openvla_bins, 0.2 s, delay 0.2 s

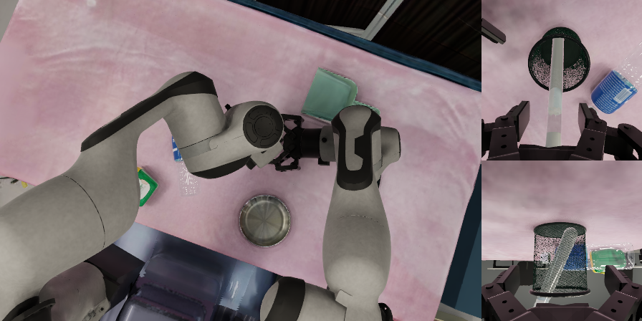R 64 -47 1096, -90 -3 43, -9 99 -12, 85. L -24 -82 981, -18 -9 98, -74 67 -8, 48. Camera 1154, 0 -12 -99

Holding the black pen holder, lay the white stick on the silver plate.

112 127 136 128 128 128 255 122 122 141 128 128 127 143
